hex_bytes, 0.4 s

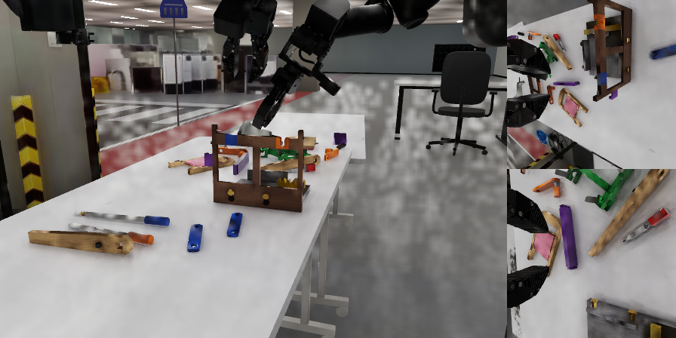R 19 183 1122, -51 86 9, -30 -8 -95, 47. L -20 36 865, -11 79 60, -95 -27 18, 29. Camera 318, 0 27 96, 100 0 0

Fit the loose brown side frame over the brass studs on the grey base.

7415E28917AB76189F81B800800800800800800B22
